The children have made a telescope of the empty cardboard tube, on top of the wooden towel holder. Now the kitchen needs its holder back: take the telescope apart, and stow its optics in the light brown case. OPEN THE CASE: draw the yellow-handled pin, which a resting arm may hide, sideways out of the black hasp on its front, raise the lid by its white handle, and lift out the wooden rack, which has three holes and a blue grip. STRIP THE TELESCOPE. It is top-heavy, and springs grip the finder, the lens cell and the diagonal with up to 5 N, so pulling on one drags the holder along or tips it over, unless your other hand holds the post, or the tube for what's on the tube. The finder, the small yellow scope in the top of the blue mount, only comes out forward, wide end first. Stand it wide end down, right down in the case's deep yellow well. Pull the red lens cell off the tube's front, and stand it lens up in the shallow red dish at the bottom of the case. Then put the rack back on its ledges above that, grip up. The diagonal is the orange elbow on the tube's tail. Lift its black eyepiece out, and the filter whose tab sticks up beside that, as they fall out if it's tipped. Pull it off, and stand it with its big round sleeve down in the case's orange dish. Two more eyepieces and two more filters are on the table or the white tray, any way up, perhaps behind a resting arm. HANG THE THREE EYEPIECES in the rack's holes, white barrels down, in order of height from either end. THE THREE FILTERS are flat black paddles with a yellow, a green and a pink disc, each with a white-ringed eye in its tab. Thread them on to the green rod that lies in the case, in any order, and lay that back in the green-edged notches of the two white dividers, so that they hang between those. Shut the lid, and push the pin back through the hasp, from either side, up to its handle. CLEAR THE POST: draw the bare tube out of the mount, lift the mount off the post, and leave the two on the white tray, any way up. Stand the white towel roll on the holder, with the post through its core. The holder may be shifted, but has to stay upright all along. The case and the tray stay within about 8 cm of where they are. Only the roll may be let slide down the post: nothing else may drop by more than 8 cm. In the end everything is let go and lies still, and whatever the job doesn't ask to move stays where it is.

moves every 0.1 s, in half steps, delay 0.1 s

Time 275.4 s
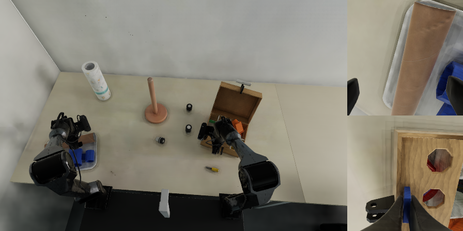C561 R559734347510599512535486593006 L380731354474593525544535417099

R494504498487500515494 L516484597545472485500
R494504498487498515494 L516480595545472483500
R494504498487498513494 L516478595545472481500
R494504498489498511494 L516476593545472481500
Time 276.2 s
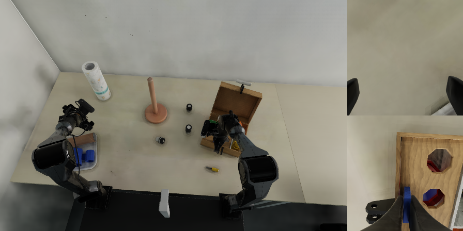C561 R559735347500600502535498594006 L384730380477580555572552455099

L521464583544476473500
L523464579544476471500
L523462577544478471500
L525460575544480467500
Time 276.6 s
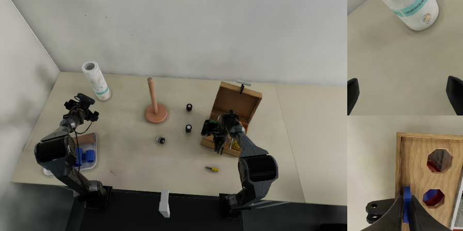C561 R559735348499600501535500594006 L387727391479570568585548477099

L527458573544484467500
L530456570542486467500
L532456568542486465500
L532454564542488465500
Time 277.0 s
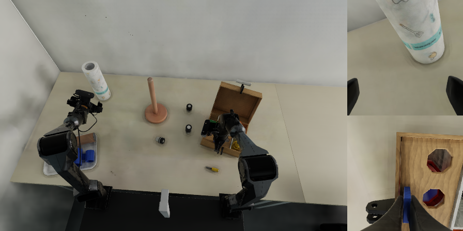C561 R559735348499600500535500594006 L391724401482559579593535495099

L530454556540488465500
L523460545530490474500
L518462537527492476500
L516464533525494478500
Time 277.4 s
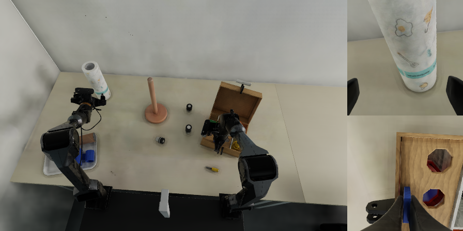C561 R559735348498600500535500594006 L395721408485548587598520506099

L516464531523494481500
L516466529521496485500
L514468525519498489500
L511468523519496487500
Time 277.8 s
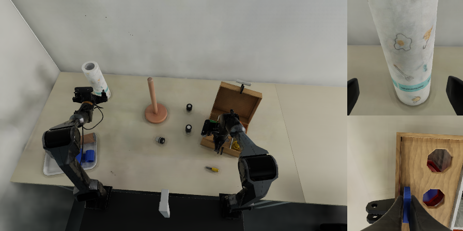C561 R559735348498600500535500594006 L397720412487542590599510510099

L511468523519496485500
L512466525519496485500
L509470519515498489500
L507472516512498495500
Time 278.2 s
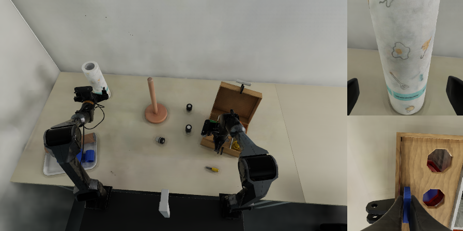C561 R559735348498600500535500594006 L398718414488537592599502513099

L507476512510500497500
L507476512508500500500
L505476510508500500500
L505478510508500500500
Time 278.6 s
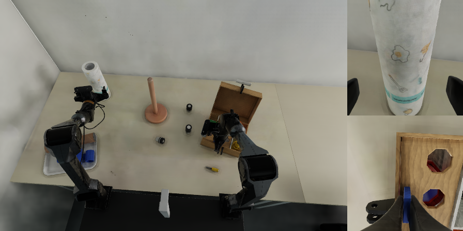C561 R559735348498600500535500593006 L398718415488536592599500513099

L504480508506500500500
L502486506
L500490502
L500494500
